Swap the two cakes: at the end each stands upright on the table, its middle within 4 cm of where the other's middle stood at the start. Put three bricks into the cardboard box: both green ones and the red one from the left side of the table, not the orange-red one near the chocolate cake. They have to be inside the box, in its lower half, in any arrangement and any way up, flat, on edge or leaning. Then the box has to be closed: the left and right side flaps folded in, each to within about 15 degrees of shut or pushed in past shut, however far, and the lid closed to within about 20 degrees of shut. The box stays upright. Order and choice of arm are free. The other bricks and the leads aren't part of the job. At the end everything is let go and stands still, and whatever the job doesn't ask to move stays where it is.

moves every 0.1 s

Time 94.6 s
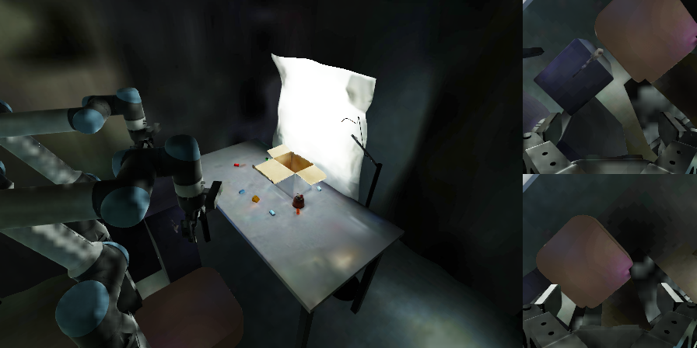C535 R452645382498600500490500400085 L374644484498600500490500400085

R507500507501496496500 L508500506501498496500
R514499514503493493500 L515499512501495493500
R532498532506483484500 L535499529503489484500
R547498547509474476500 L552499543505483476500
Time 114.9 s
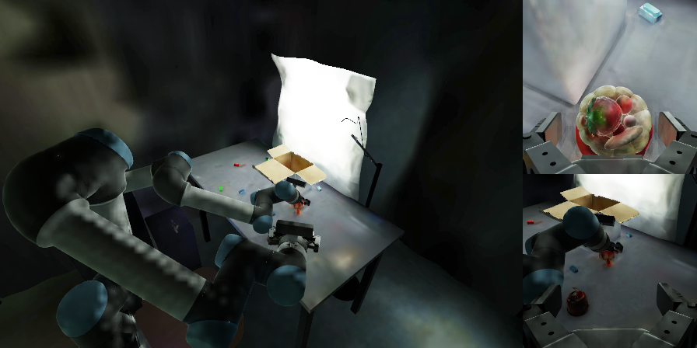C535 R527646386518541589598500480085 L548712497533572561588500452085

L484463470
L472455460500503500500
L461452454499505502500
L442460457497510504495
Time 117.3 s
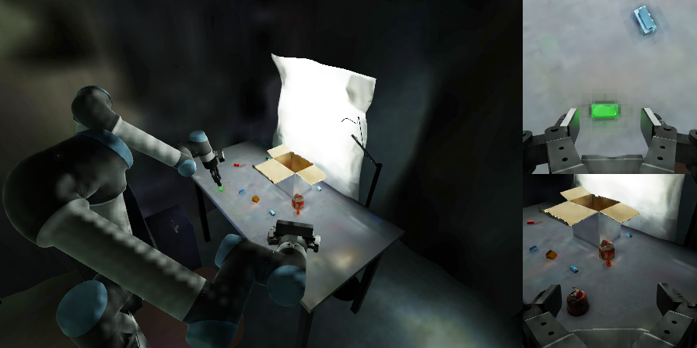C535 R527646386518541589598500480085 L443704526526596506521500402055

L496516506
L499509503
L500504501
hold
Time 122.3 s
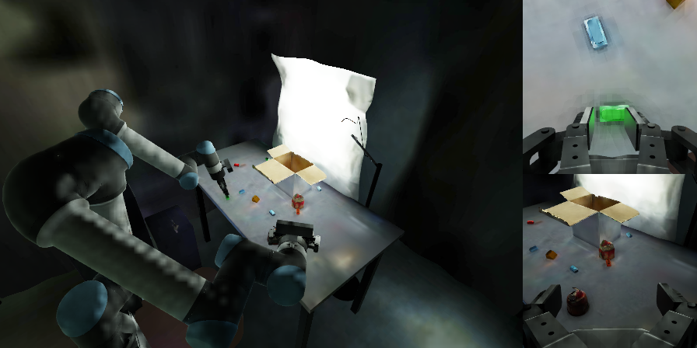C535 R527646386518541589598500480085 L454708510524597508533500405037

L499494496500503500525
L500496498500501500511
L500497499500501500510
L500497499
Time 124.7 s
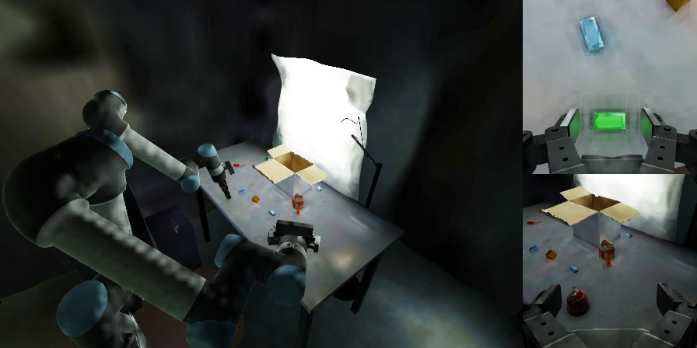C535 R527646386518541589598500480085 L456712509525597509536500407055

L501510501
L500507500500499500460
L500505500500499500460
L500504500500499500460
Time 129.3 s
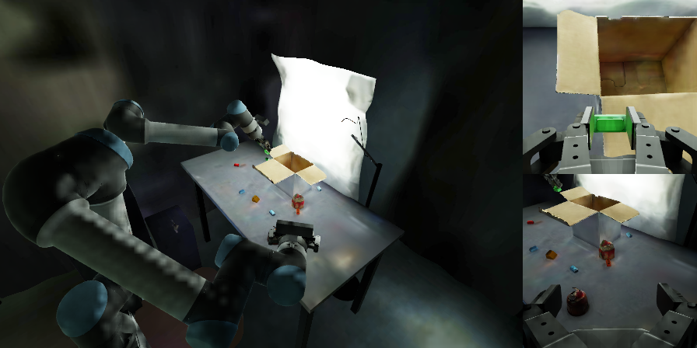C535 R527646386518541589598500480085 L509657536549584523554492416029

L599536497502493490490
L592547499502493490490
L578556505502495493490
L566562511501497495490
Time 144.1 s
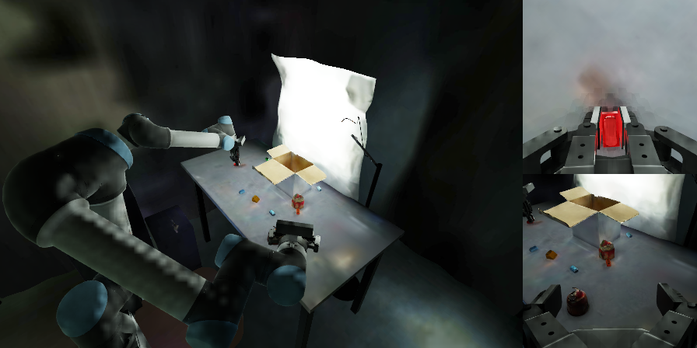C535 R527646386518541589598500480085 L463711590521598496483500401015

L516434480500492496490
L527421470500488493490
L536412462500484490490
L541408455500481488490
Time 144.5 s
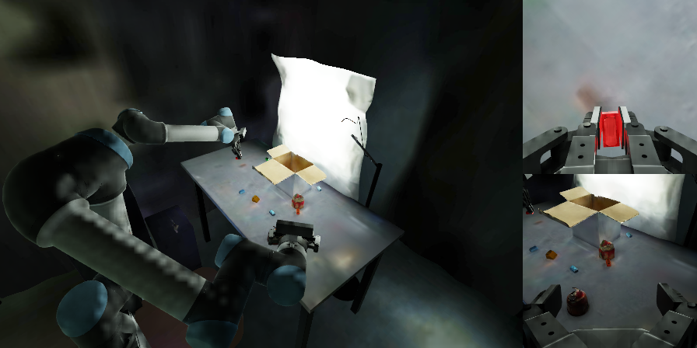C535 R527646386518541589598500480085 L468695584525597498492501400015

L544407451500480487490
L546407449499479487490
L549414447499479487490
L553420445499479487490
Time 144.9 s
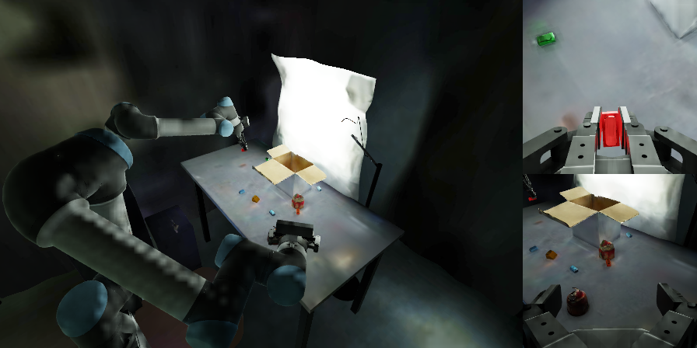C535 R527646386518541589598500480085 L480674573535594504509500400015

L559433441499478487490
L564443438500478487490
L571457434500478487490
L576468432500479487490
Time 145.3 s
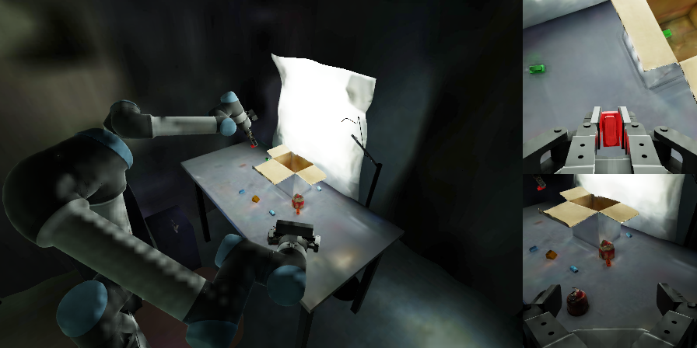C535 R527646386518541589598500480085 L495661559543590511527498404015

L580480432500479487490
L583489433500479487490
L586506442499479487490
L589520451499479487490
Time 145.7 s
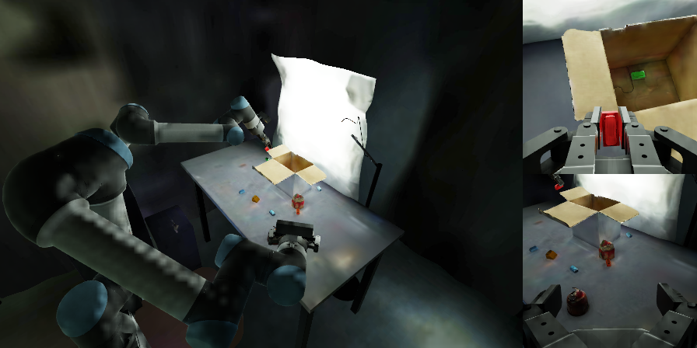C535 R527646386518541589598500480085 L514658544550585519544495410015

L587535464499480487490
L584547475499482488490
L575555489500486491490
L566560499500490494490
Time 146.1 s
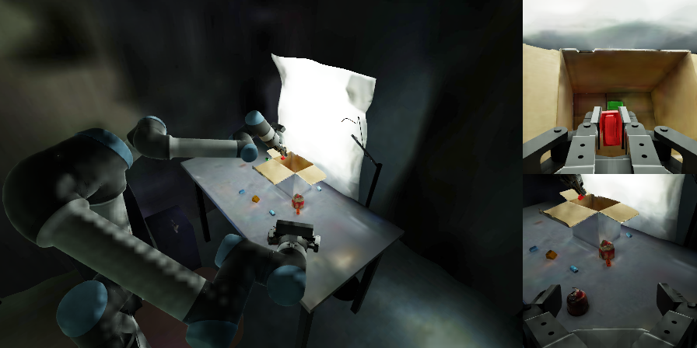C535 R527646386518541589598500480085 L534669537554580527556489418015

L558563508500494496490
L552565513500497498490
L543562514
L536558513
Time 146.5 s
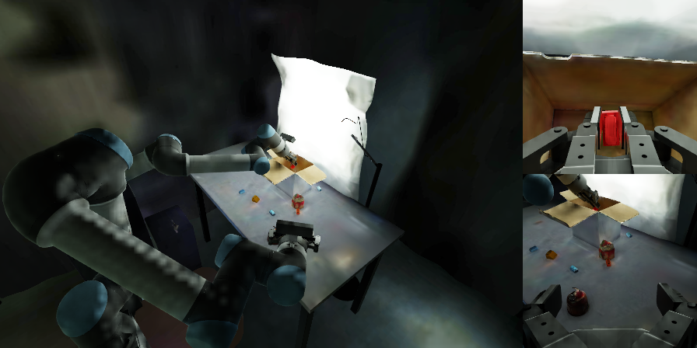C535 R527646386518541589598500480085 L548684540555579529559488420015

L525547510
L517537507
L509527503
L504520501499500501490
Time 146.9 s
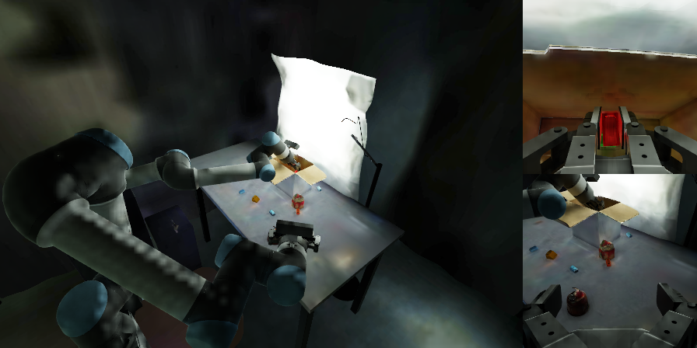C535 R527646386518541589598500480085 L553693542555578529559488420015

L499519499498500503490
L496521497497500504490
L495519497497500504490
L495517497497501504490
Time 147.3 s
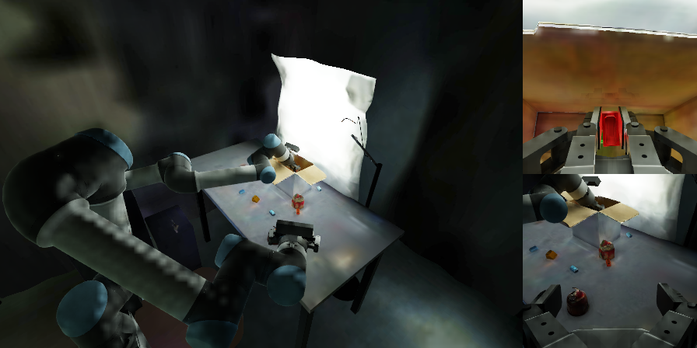C535 R527646386518541589598500480085 L552697542553580527559488420015

L497513498498501503490
L497510499
L498506499499500501514
L499504500499500501509
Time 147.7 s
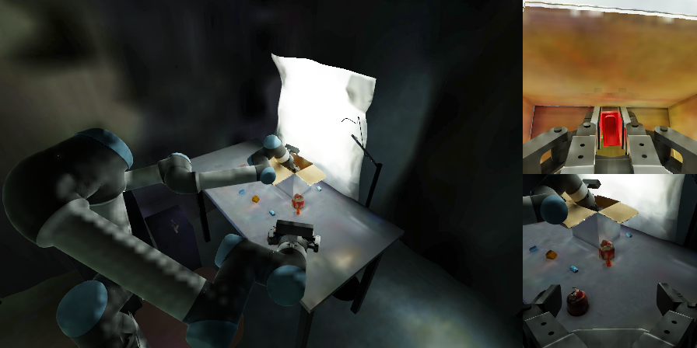C535 R527646386518541589598500480085 L552700541552582526559488420015

L499502500499500500509
L500500500499500500509
L500500500499500500506
hold
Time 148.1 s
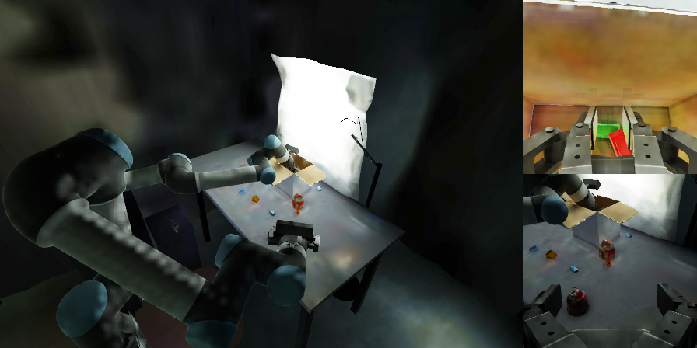C535 R527646386518541589598500480085 L552700541552582526559488420024

hold
hold
hold
hold
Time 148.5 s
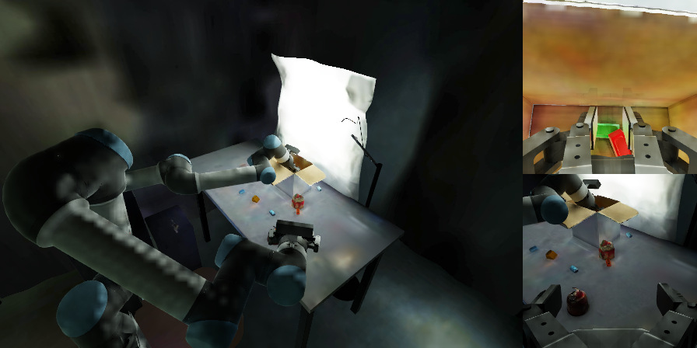C535 R527646386518541589598500480085 L552700541552582525559488420024

hold
hold
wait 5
L500498501501500499500
L501495501
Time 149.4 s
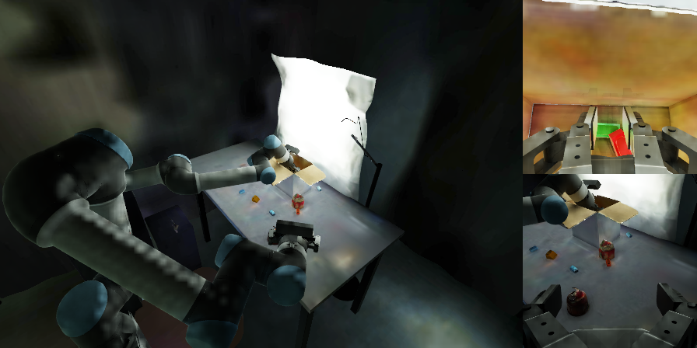C535 R527646386518541589598500480085 L551701541552582525559488420024

L502487502502499497500
L504479503503499496500
L503469503504499496500
L501462502503499496500
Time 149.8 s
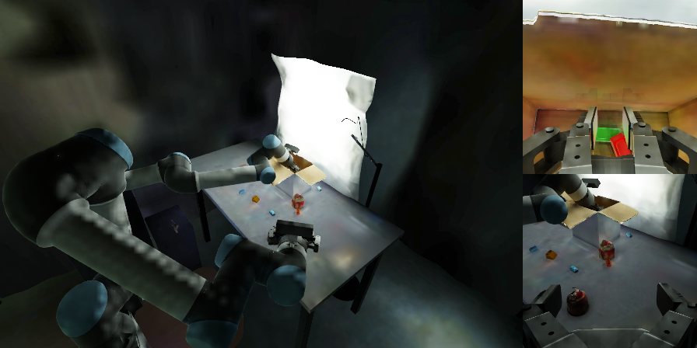C535 R527646386518541589598500480085 L552698542553580527559488420024

L490450495503500497500
L480441489502500498500
L468431483
L458425479
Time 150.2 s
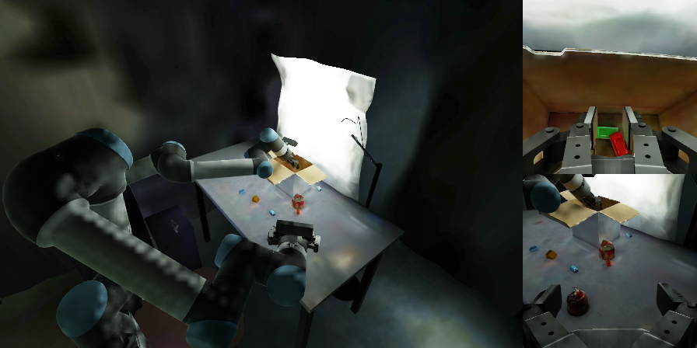C535 R527646386518541589598500480085 L548686541554579529559488420024

L451422489501502498500
L447422500502502498500
L445425521503504498507
L443428540504505498507
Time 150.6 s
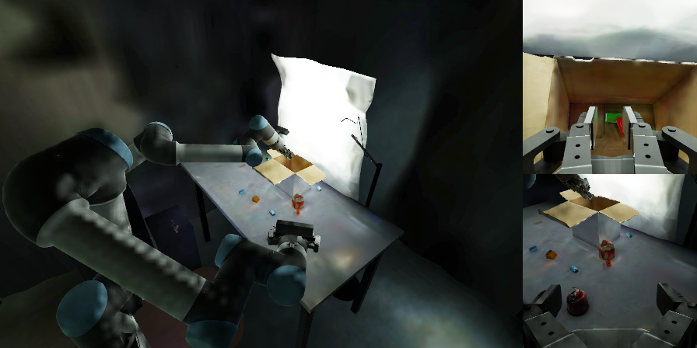C535 R527646386518541589598500480085 L536669541555578529558489419024

L443436555504506498510
L443444566505506498510
L446463574505507498509
L449480579505507498507
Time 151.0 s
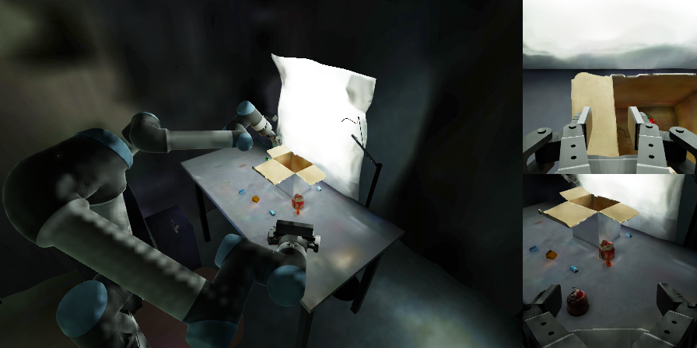C535 R527646386518541589598500480085 L523657556557577529554491416034

L453505582505507498509
L457524583505507498508
L463545580506507498509
L467561576506507498508
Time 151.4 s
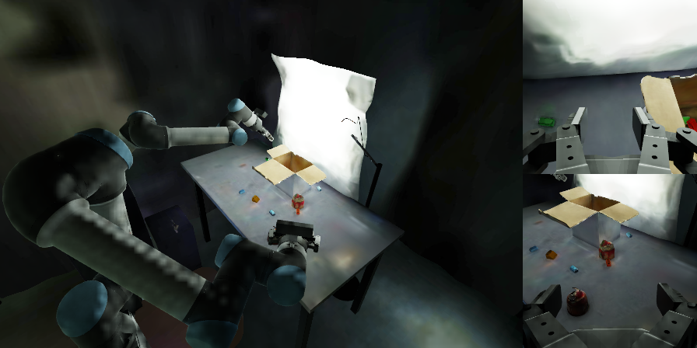C535 R527646386518541589598500480085 L513660573560575528550493413041

L472574569506507498509
L475583563505507498508
L478589558505507498509
L480593555505507498508
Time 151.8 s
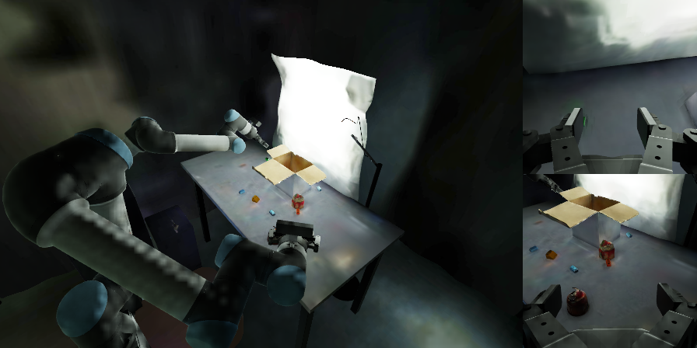C535 R527646386518541589598500480085 L506681591563573528544497410050

L489590549505506498507
L497586545504505499506
L507569534503504499500
L514554526502502499500
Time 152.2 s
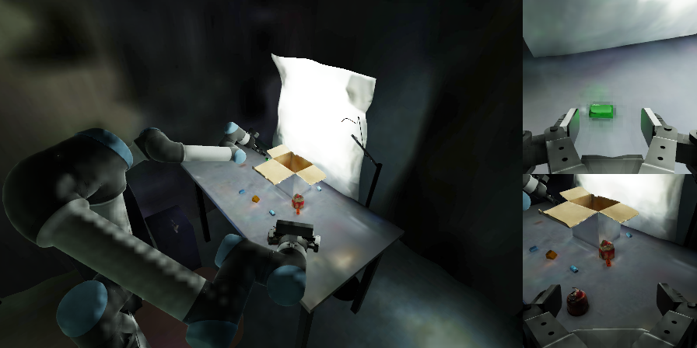C535 R527646386518541589598500480085 L504700602565571528540499408055

L513534516
L510520509
L506510504
L503504502
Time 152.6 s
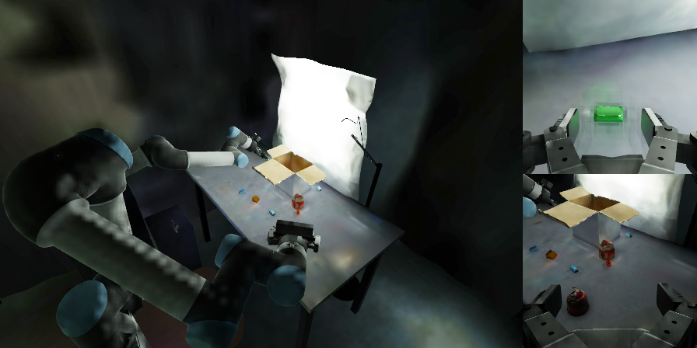C535 R527646386518541589598500480085 L507708605565571528539500408056

L502502501
hold
hold
hold
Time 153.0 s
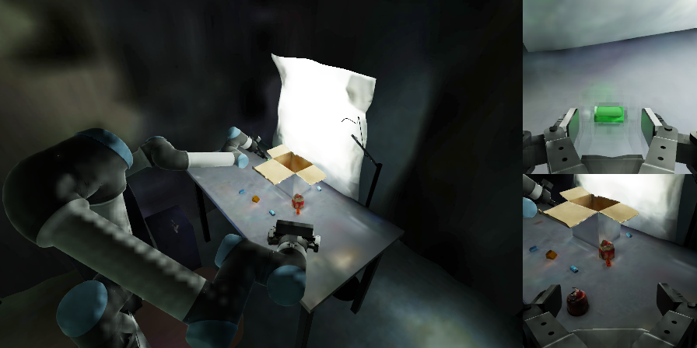C535 R527646386518541589598500480085 L507709606565570528539500408056

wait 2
L505503501500499501500
L509507503500497501500
L514511505500497501500
L517515505500497500500
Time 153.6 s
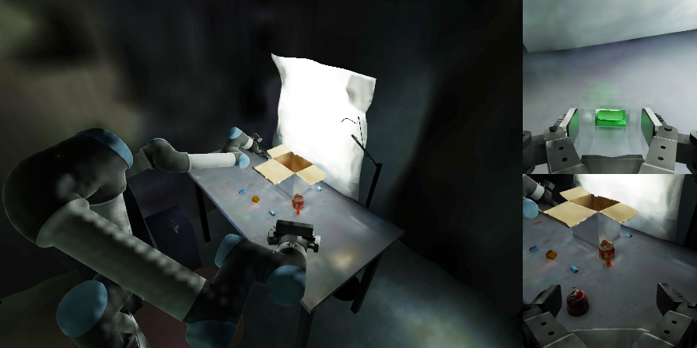C535 R527646386518541589598500480085 L509710607564571529541500409056

L516514504
L514512503
L509509502
L506505500
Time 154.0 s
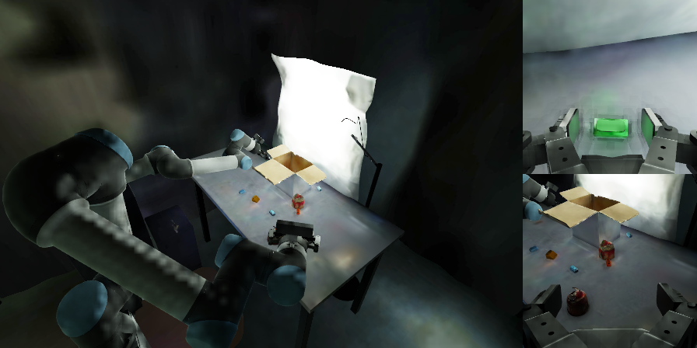C535 R527646386518541589598500480085 L512713608564571530542500409056

L504503499500499500460
L503502498500500500460
L502501498500500500460
L502501498
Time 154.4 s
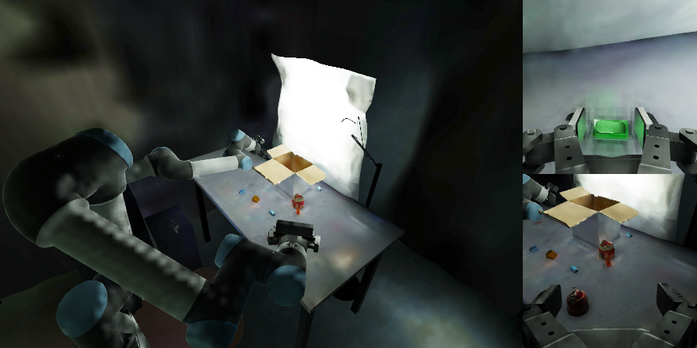C535 R527646386518541589598500480085 L512713608564571530542500409044

L502500498500500500460
L502500498500500500470
L502500498500500500470
L501500498500500500470
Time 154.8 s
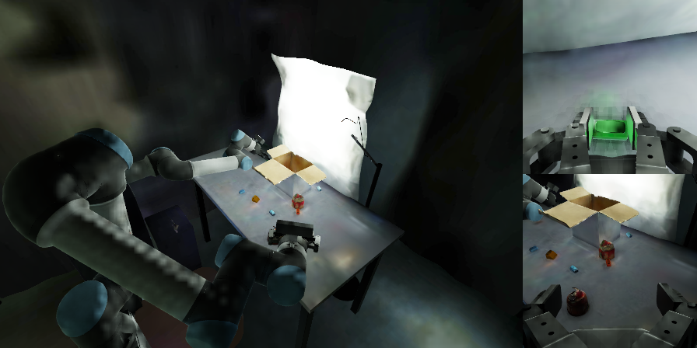C535 R527646386518541589598500480085 L512713608564571530542500409030

L501500498
L501500498
L501500498
L501500498
L501500498
L501500498
L501500498
L501500498
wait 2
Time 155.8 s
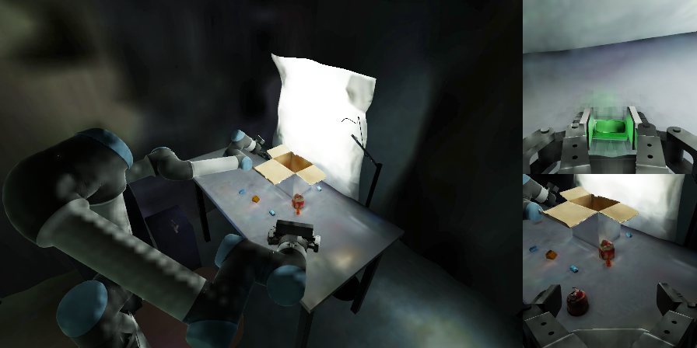C535 R527646386518541589598500480085 L513713608564570530542500409030

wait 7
L500493498
L499486498
L496467493
L493450488499499500490
L489430476498498500490
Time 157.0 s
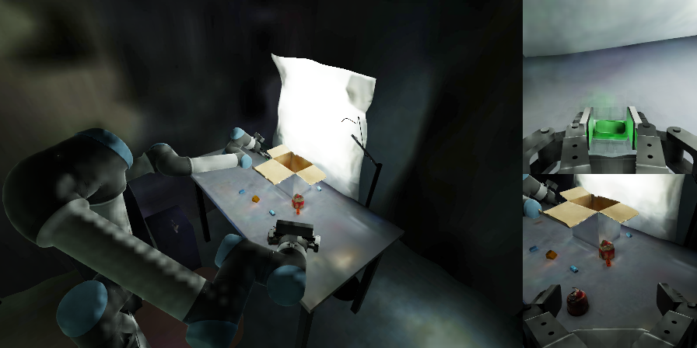C535 R527646386518541589598500480085 L512708607564571530543500409030

L486417465498497500490
L484408457497496500490
L482403451497495500490
L481402448496495500490
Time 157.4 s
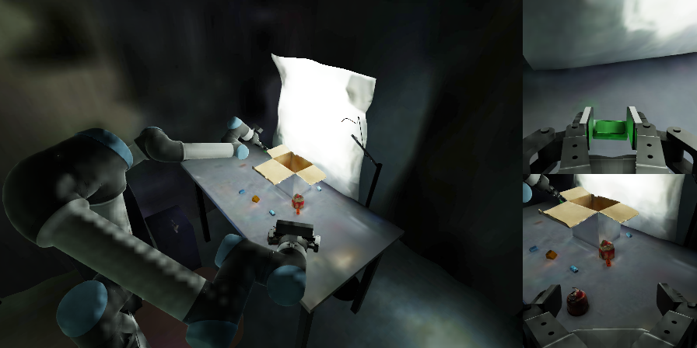C535 R527646386518541589598500480085 L508688597562572530545498411030

L482402446496495500490
L487410443496495501490
L493418441496495501490
L505433437496495501490
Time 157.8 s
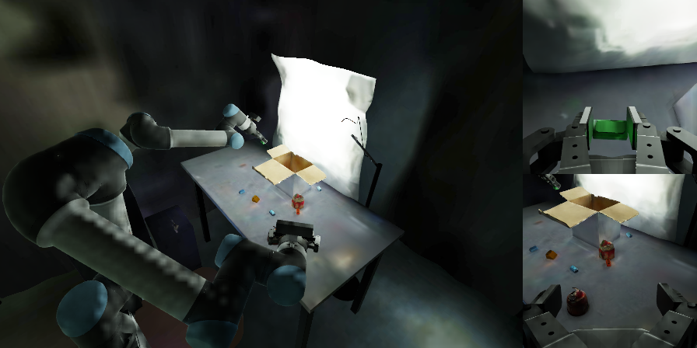C535 R527646386518541589598500480085 L505667584560574530549495413030

L514445434496495501490
L528463430496495500490
L539477427496495500490
L550492423496495500490
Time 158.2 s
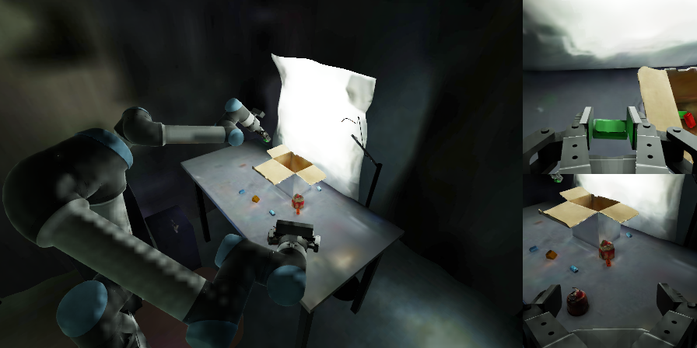C535 R527646386518541589598500480085 L509658570559575530552493415030

L558503421496495500490
L564511420496495501490
L567519419496495501490
L565533429496496501490
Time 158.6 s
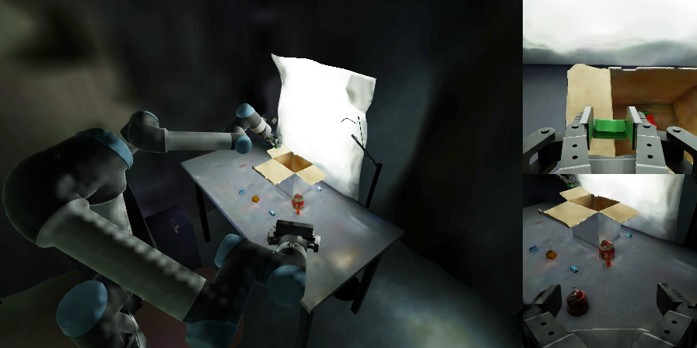C535 R527646386518541589598500480085 L525660549557577529556490418030

L562545438496496501490
L557554462497497500490
L553560483
L549563500
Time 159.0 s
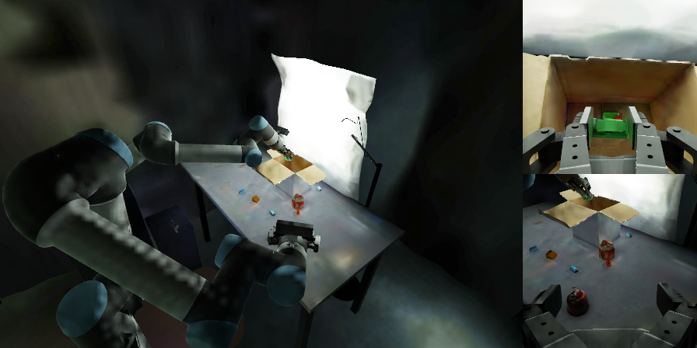C535 R527646386518541589598500480085 L539672538555578529558488420030

L547565511
L541561514
L535557514
L525546511
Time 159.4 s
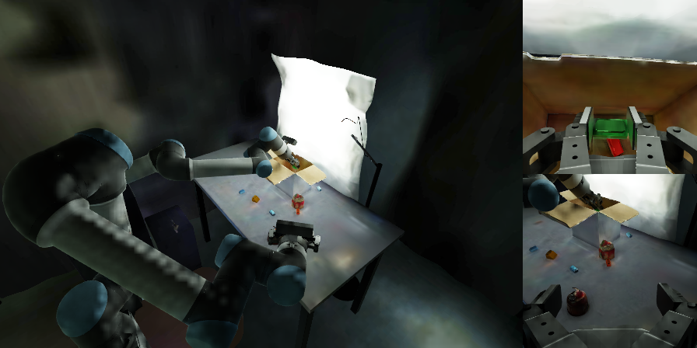C535 R527646386518541589598500480085 L550687541555578529559488420030

L517536508
L509525505
L503518503499500501490
L498516500498500503490
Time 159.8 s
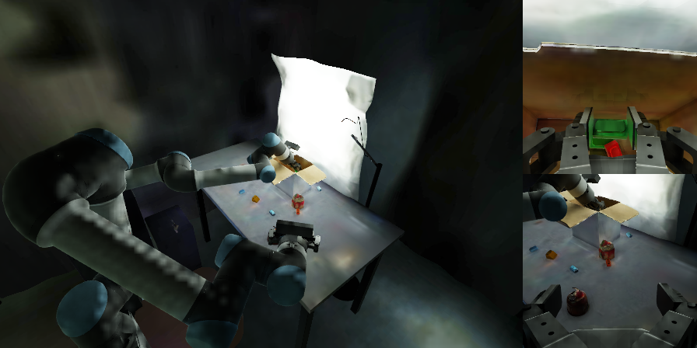C535 R527646386518541589598500480085 L553694542555578529559488420030

L495516498497501504490
L493518497496501506490
L491520496495501506490
L492518497496501506490
